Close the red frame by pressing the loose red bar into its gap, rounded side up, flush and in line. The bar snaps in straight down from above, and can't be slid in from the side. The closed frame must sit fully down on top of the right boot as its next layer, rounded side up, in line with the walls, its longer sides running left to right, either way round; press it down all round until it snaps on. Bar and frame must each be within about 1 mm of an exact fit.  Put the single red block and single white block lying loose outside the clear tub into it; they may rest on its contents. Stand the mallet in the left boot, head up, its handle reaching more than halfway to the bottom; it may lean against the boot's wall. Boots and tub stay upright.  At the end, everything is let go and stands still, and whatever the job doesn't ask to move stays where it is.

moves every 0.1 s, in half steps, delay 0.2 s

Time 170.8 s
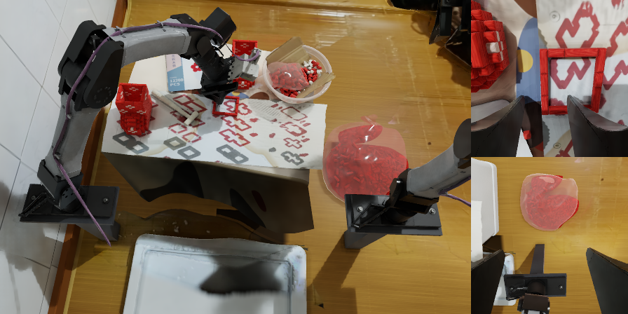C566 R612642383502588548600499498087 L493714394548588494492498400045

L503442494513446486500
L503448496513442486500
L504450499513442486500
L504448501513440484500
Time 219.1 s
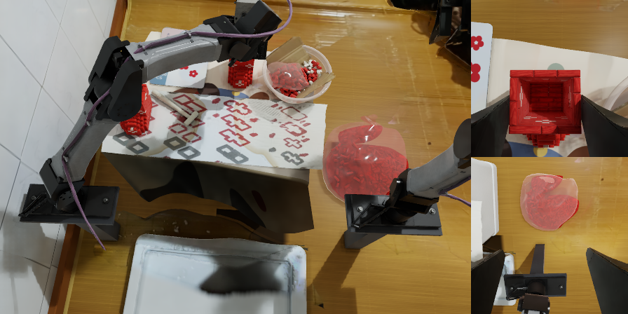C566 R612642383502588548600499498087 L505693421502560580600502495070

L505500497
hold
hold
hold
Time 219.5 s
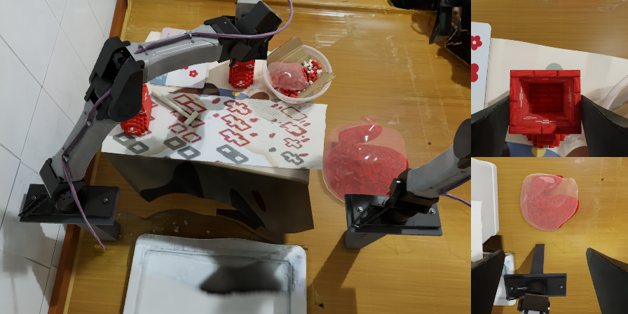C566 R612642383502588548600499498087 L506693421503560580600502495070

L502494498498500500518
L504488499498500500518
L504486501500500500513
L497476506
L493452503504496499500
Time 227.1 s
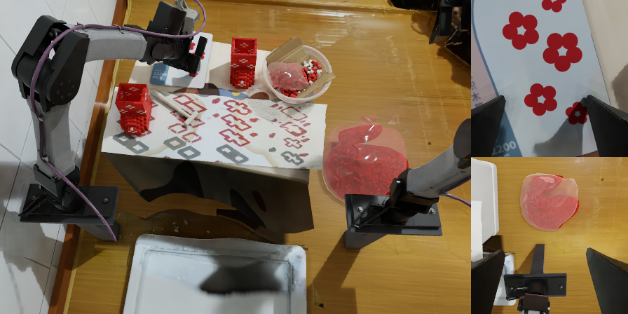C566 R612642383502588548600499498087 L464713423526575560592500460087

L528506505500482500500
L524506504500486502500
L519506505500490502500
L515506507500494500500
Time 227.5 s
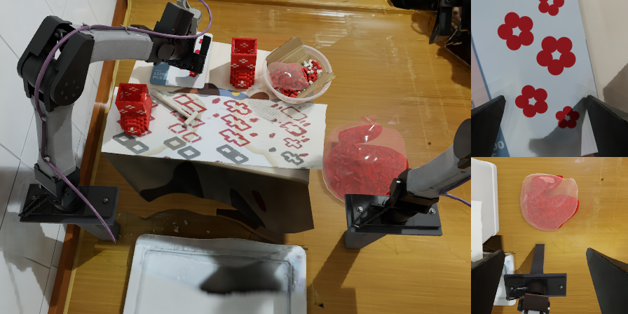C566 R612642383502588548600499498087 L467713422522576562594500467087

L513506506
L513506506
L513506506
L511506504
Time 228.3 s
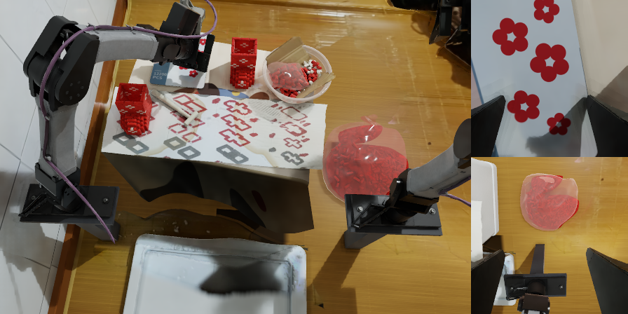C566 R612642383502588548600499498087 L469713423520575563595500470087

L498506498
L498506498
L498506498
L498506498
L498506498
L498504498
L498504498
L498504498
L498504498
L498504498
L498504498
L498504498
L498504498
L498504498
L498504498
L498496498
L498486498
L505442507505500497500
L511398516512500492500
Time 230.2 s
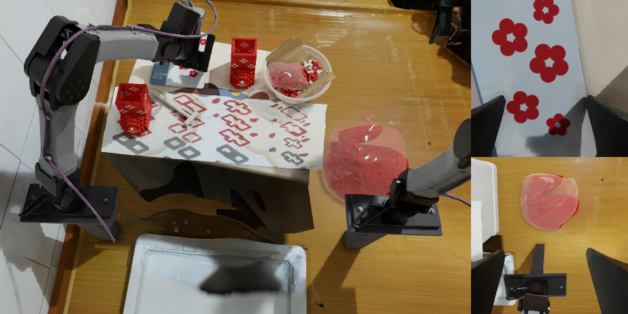C566 R612642383502588548600499498087 L469713423520575563595500470087

L500406510512512492500
L493410507512524488500
L490412509515538484500
L478422508515546484500
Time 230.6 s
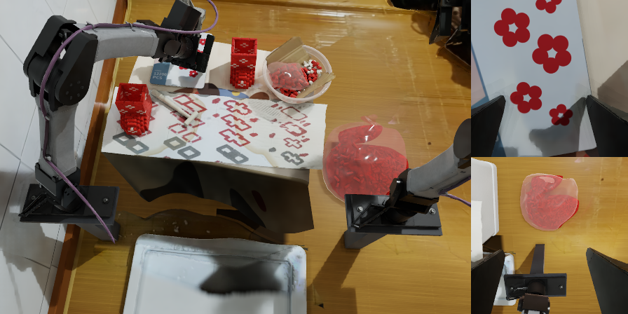C566 R612642383502588548600499498087 L468712421518579559595502468087

L476434512515552484500
L476438508515558484500
L478436508517562483500
L478432508518564481500
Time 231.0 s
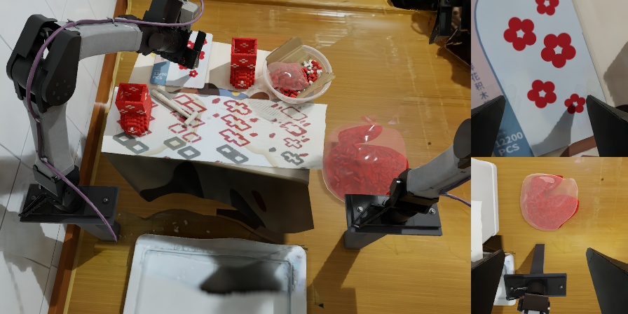C566 R612642383502588548600499498087 L463708422532577554587498451087

L478432510519566481500
L476434510520566479500
L478436512522566479500
L479436519524566478500
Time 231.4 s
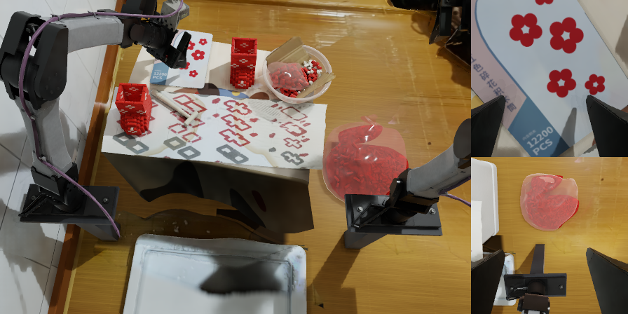C566 R612642383502588548600499498087 L456708423550576542571493430087

L481438525526566476500
L479448527526566476500
L479456529528566476500
L478456533533566475500
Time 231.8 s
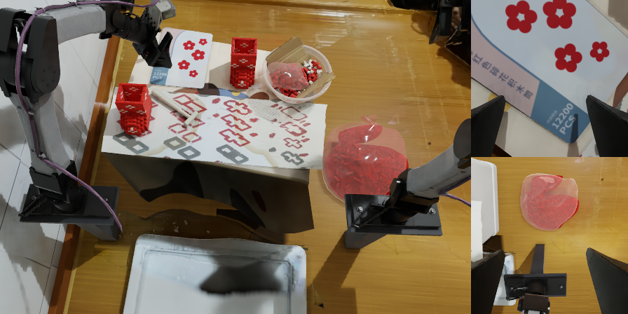C566 R612642383502588548600499498087 L448707423566572523545487412087

L482458535535566474500
L483462538537564472500
L485470540539562472500
L483478538541560473500
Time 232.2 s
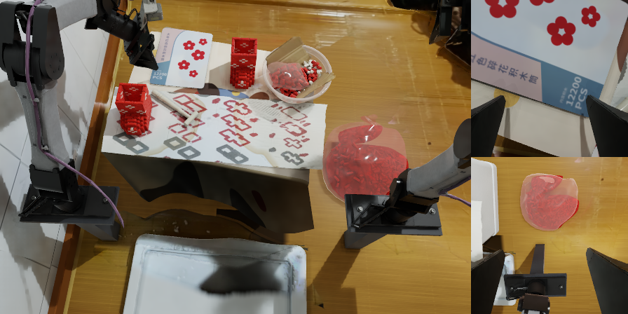C566 R612642383502588548600499498087 L443708423574567503521482404087

L490486535541546475500
L497490532541530476500
L500486524532516481500
L500490514520510487500
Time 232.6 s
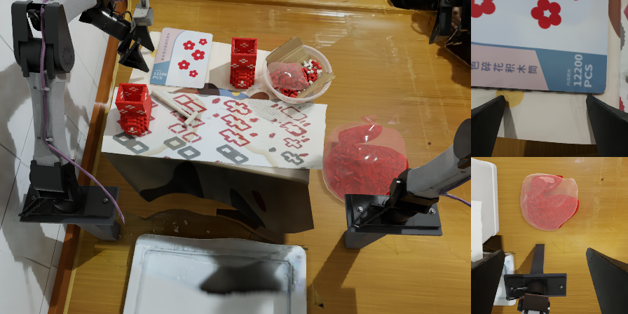C566 R612642383502588548600499498087 L439712423578561486493486401086

L498492510514506488500
L497494508510502490500
L495500507506500491500
L495504505505498493500
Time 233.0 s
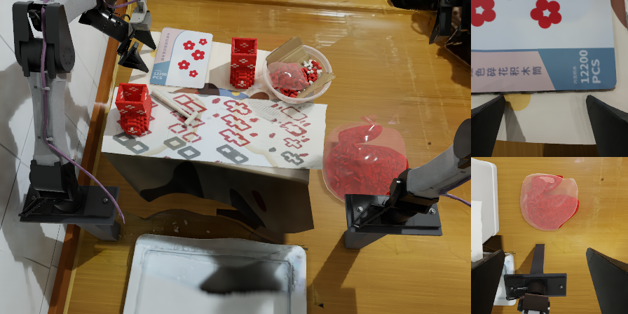C566 R612642383502588548600499498087 L440713424580559486486495401086

L495510507505498495500
L495510503
L494510501
L492510501
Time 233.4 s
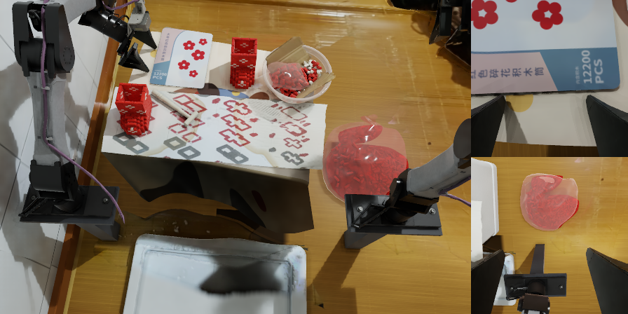C566 R612642383502588548600499498087 L440713425581557487485498401086

L492510499
L492508499
L492508499
L492508499
L492508499
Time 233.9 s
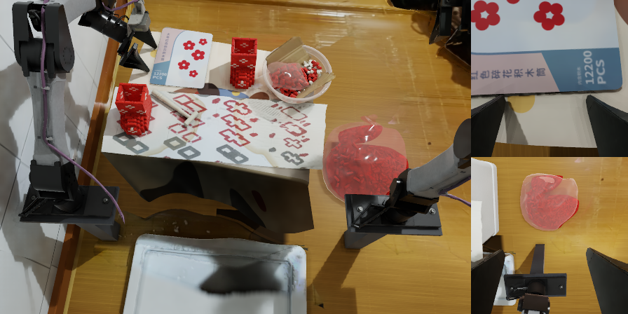C566 R612642383502588548600499498087 L440713425582556487485499401086

L492508499
L492508499
L492508499
L497500495500496502500
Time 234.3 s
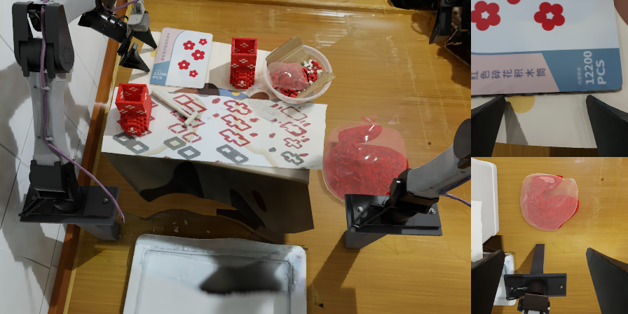C566 R612642383502588548600499498087 L440713425582556487485499401086

L503492494502496502500
L508490489501494504500
L510492488501492506500
L513494484499490506500
L518496479499488506500
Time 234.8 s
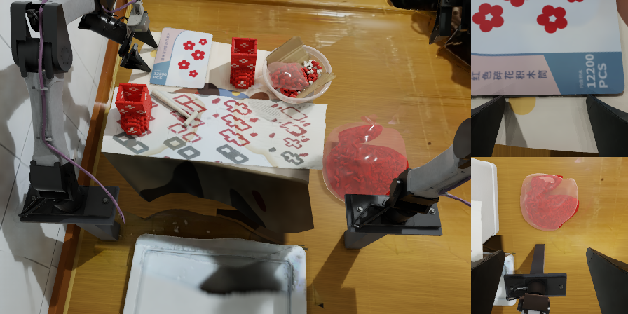C566 R612642383502588548600499498087 L441713426584554491490500401086

L522498475497488506500
L525500472495488507500
L525502474494488509500
L523502473494488509500
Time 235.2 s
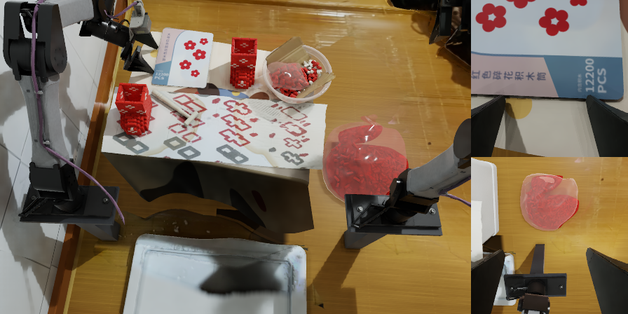C566 R612642383502588548600499498087 L443713424585553498496501400086

L520504475494486509500
L519506475494486509500
L512506480494490509500
L511504482496490511500
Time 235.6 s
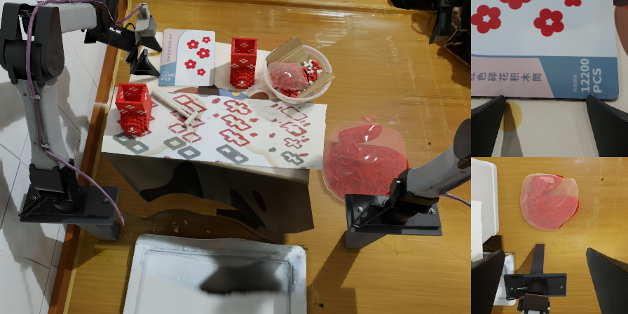C566 R612642383502588548600499498087 L446713422585553503503501400086

L513504484498488510500
L515504484498488510500
L515504484496488510500
L514502488498488510500
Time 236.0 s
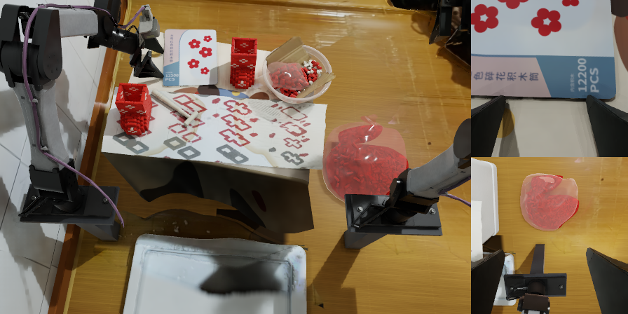C566 R612642383502588548600499498087 L449713421585552507508500400086

L510502490498490512500
L506502489498492512500
L502502490498494510500
L499502492499496508500
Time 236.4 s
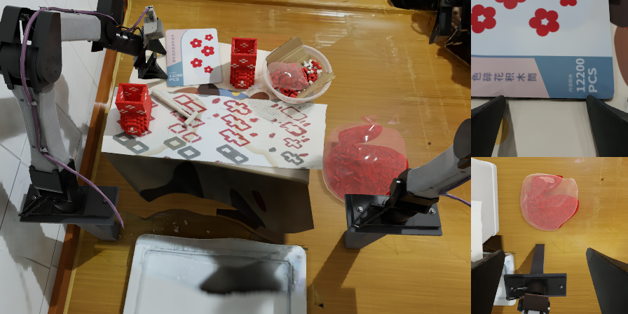C566 R612642383502588548600499498087 L451713420584553511513500401086

L499502492499498508500
L499502492499498508500
L499502492499498508500
L499502492499498508500
L499502492499498508500
L495490491499498508460
L491478490499498508460
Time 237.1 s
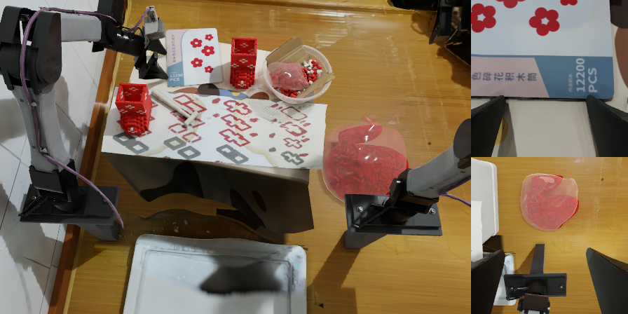C566 R612642383502588548600499498087 L451713420584554511513500401086

L493444503507498505467
L497410516514498502488
L503404539513490504493
L512398563516484503500
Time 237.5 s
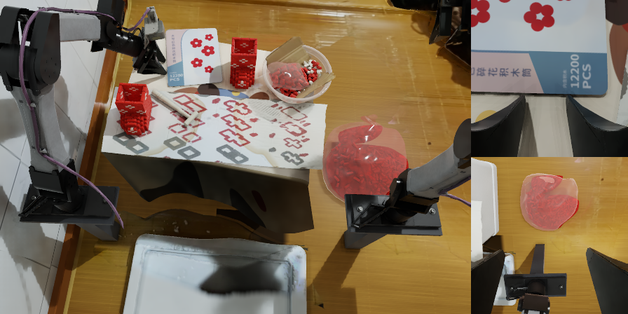C566 R612642383502588548600499498087 L450713418582557510514497401040

L524406587512472502500
L531422593506462503500
L534440599501458504500
L532458599497454504500
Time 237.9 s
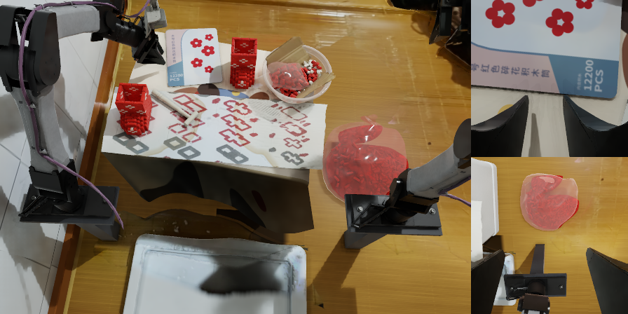C566 R612642383502588548600499498087 L450707425577561518523499403036

L524466585497460504500
L526462588500460502500
L530458596502460502500
L528456586502464502500
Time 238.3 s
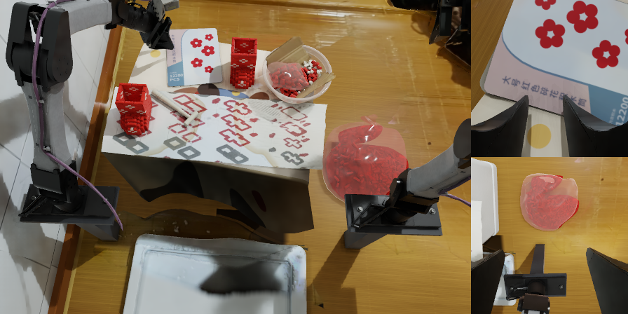C566 R612642383502588548600499498087 L454708438569566530542497409036

L528462584502462502500
L529462590504458503500
L523460577506466501500
L523464569504462503500
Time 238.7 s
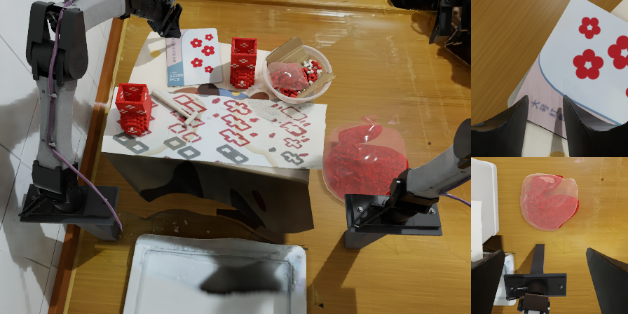C566 R612642383502588548600499498087 L458709452558570541560497420036

L521464567504462503500
L520458560508466501500
L517468543508476499500
L513472531509484497500
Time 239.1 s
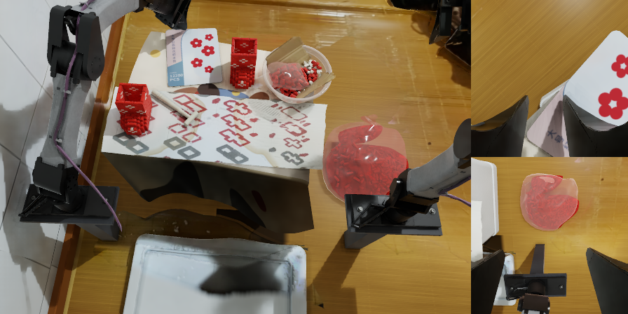C566 R612642383502588548600499498087 L460712459548574547572498430036

L510476526507490497500
L512474522509492495500
L515470521509496495500
L517464519509496495500
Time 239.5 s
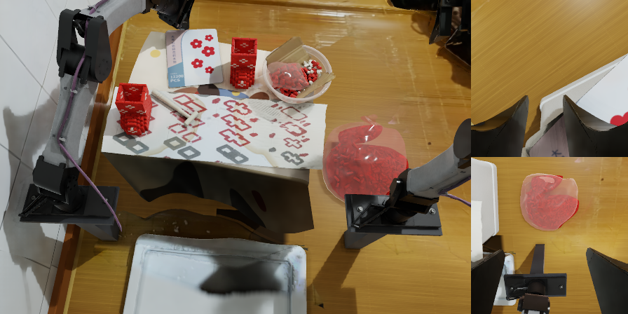C566 R612642383502588548600499498087 L460717462542576550578498437036

L517466519511498494500
L517466517511500494500
L517466517511500494500
L516472511509500495500
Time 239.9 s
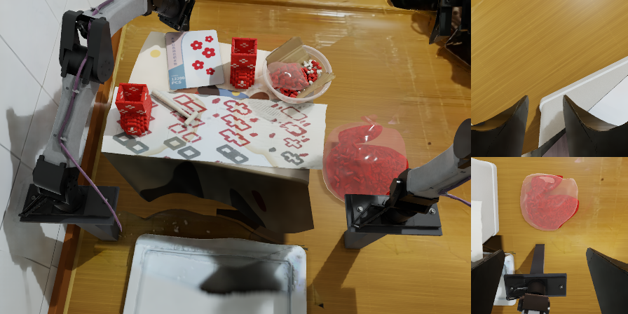C566 R612642383502588548600499498087 L460718463541576551579499438036

L515472509507500495500
L513474506507500495500
L513474504505500497500
L513474504
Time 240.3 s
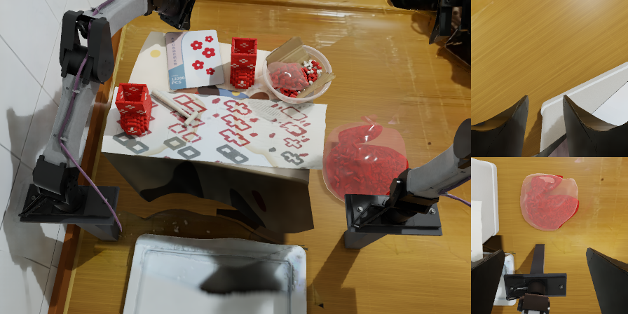C566 R612642383502588548600499498087 L460718464542574552579499438036

L513472504505502497500
L515468507507502495500
L513466508507502495500
L511466508507500495500
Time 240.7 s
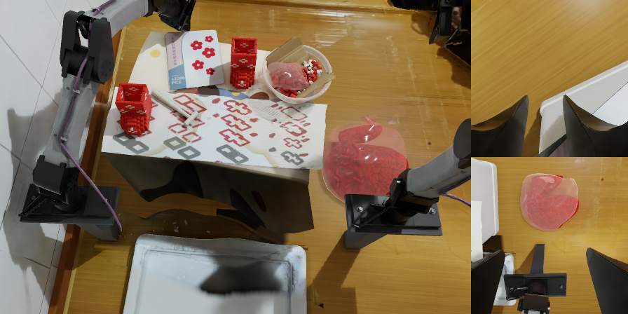C566 R612642383502588548600499498087 L461719463541575551579499438036

L509466510507500495500
L507468509507500497500
L505470509507502497500
L505472509507502497500
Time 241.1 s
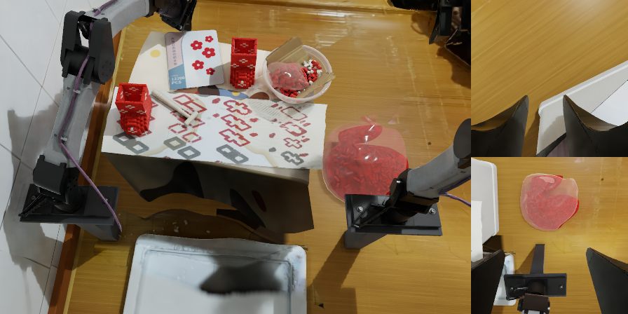C566 R612642383502588548600499498087 L462718463542575552579499438036

L503478505
L501480504
L502480502
L502482502
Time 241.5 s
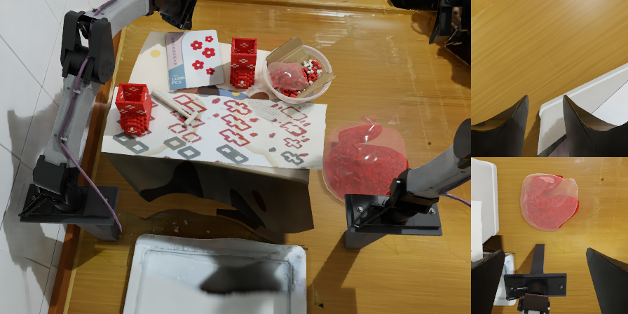C566 R612642383502588548600499498087 L462717464542574553579499438036

L500486502
L500492500
hold
L498504498
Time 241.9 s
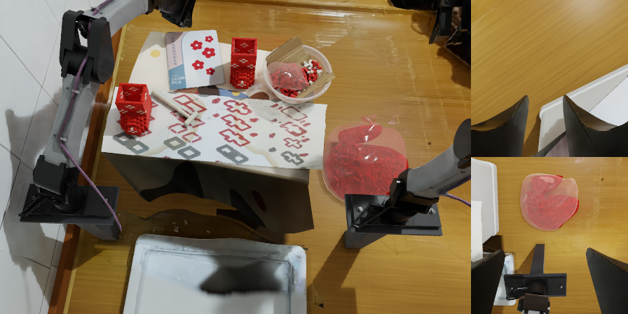C566 R612642383502588548600499498087 L462715465543573554579499438036

L498506498
L498506498
L498506498
L498506498
L498506500
L499470504502500500500
L502434511507500497500
L503388507511500496500
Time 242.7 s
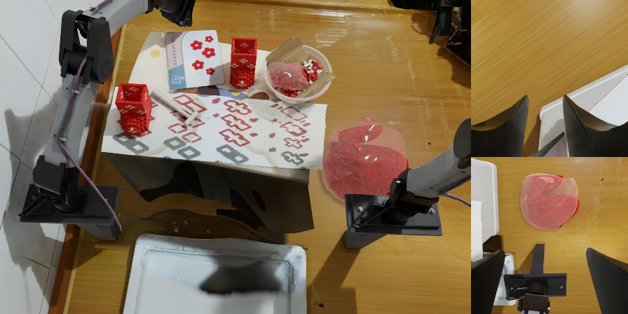C566 R612642383502588548600499498087 L462714465543572554578499438036

L504356499513500496500
L501380468509500497500
L501418445504500499500
L501470423491500505500
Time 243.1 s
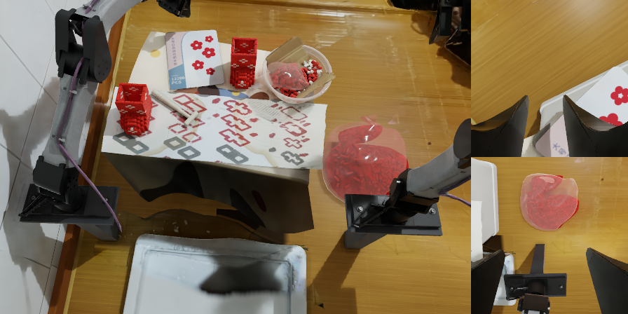C566 R612642383502588548600499498087 L462701464544571555578500438036

L503514411485498507500
L502538407485496507500
L500536407486494508500
L497522435491494505500
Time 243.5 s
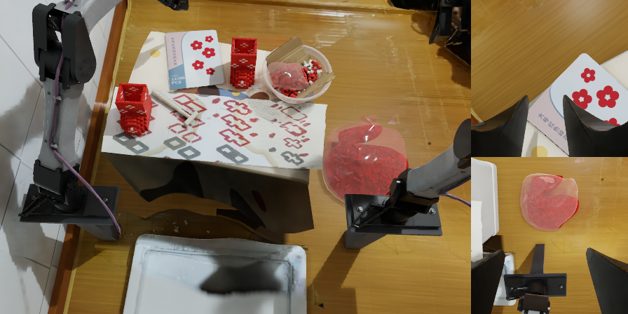C566 R612642383502588548600499498087 L463689452546570555577500436036

L498512439493492505500
L498518431493492505500
L501524413493492505500
L501524435493492505500
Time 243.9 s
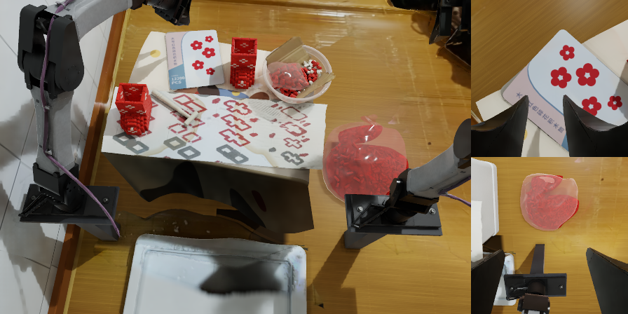C566 R612642383502588548600499498087 L464690439545572553577500436036

L499522435493492505500
L498528429493492505500
L496532414493492507500
L501526435493492505500
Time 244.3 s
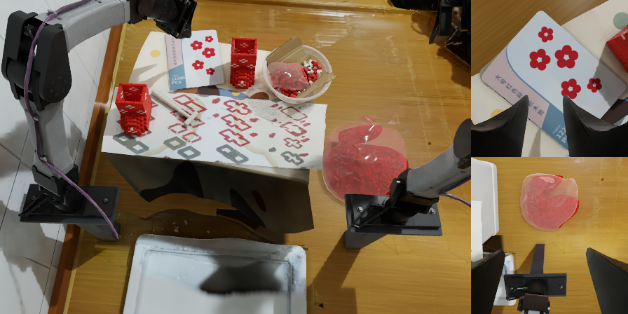C566 R612642383502588548600499498087 L466689429545572552576499435036

L499526437495492505500
L498532431495490505500
L496536414493490507500
L499530437493490507500
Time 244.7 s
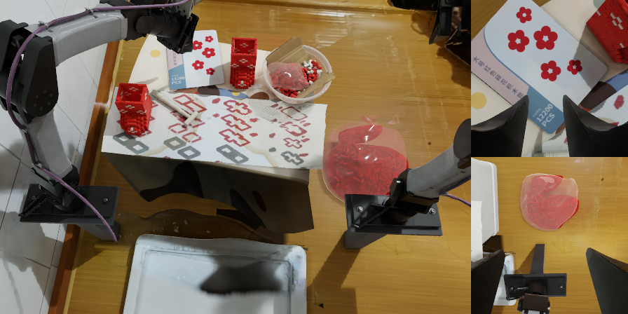C566 R612642383502588548600499498087 L468690417546572552576499435036

L496532440495490505500
L495540434495490507500
L496548416492490509500
L496540440495490507500
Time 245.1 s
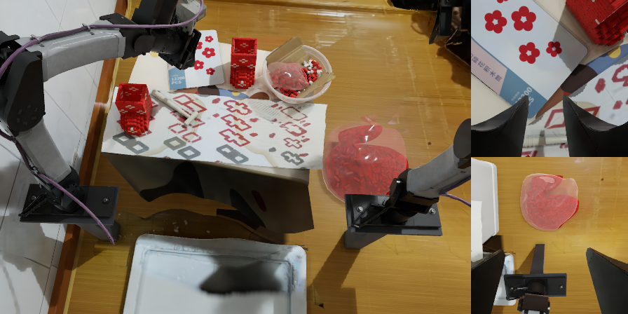C566 R612642383502588548600499498087 L470691405545573551576499435036

L495544444495488507500
L493548444495488507500
L492554438495490507500
L493550446495490507500
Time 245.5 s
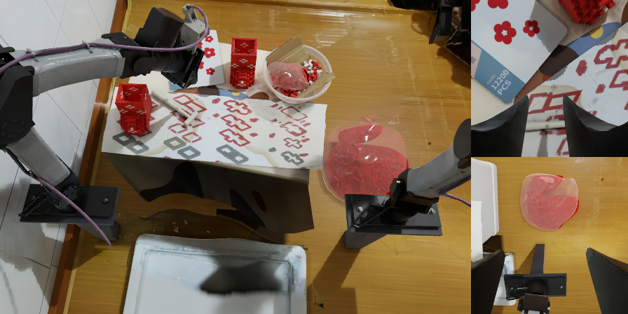C566 R612642383502588548600499498087 L472694393545574551575499434036

L488540465495488507500
L488540476497488508500
L489542480497490508500
L489544480497490508500
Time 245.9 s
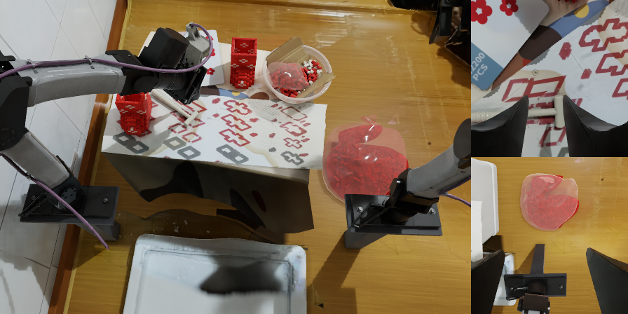C566 R612642383502588548600499498087 L474698386545574550575499434036

L489544482497492508500
L489542484497492508500
L487542484497492508500
L486542485496492510500
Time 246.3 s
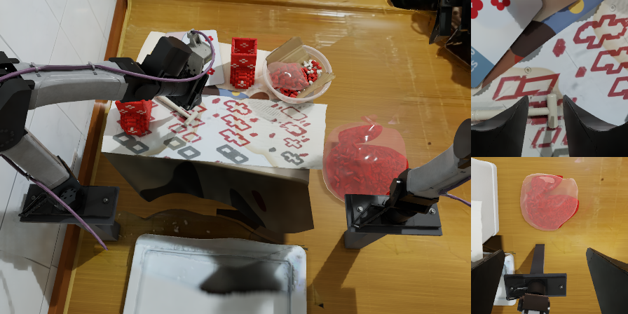C566 R612642383502588548600499498087 L475700383545574551576498435036

L486544485496492510500
L486540489496492510500
L483538491496492510500
L481536495494492509500
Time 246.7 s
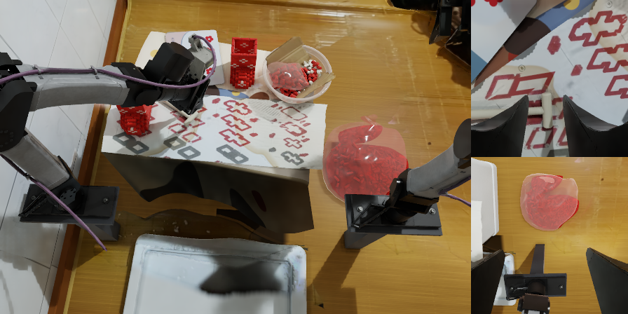C566 R612642383502588548600499498087 L476701381545573551576498435036

L481536495496492510500
L483534495496492510500
L483534495496492510500
L486530498497494508500
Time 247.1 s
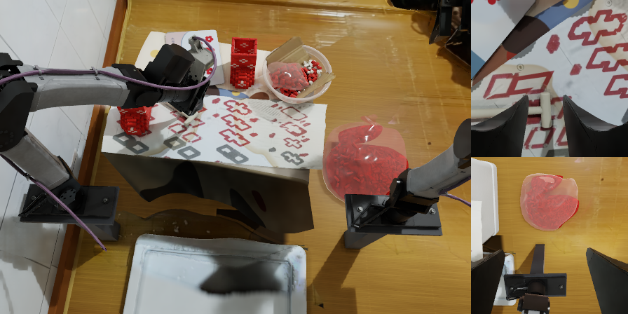C566 R612642383502588548600499498087 L475702381545573551576498436036

L488526498495496507500
L492520499497498506500
L496510499
L498504500
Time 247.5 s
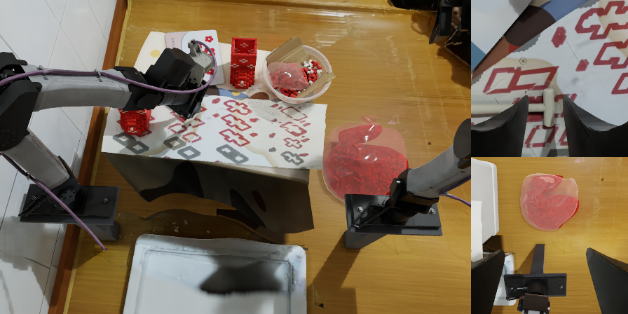C566 R612642383502588548600499498087 L474705381541575552578500438036

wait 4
L503512496
L503522494
L503524492
L501524494
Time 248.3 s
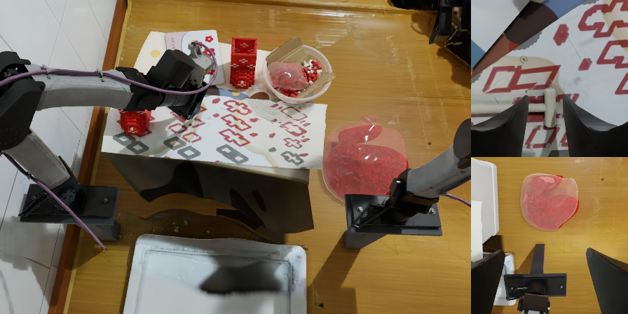C566 R612642383502588548600499498087 L473707381540576552578501438036

L503518496
L502518498
L501516496
L500516498
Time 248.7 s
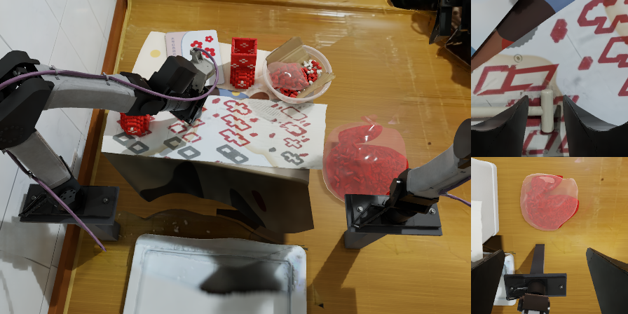C566 R612642383502588548600499498087 L474710380540576551578501438036

L500516498
L502512498
L500508498
hold
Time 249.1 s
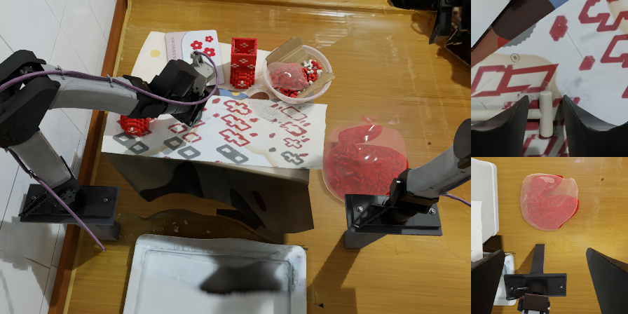C566 R612642383502588548600499498087 L474713380540576551578501438036

hold
hold
L500502500500500500464
L500500500500500500464
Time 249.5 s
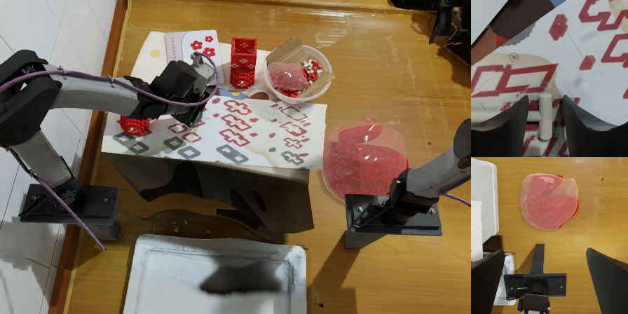C566 R612642383502588548600499498087 L474713379540576551578501438036

L500500500500500500484
L500500500500500500488
L500500500500500500488
L500500500500500500488
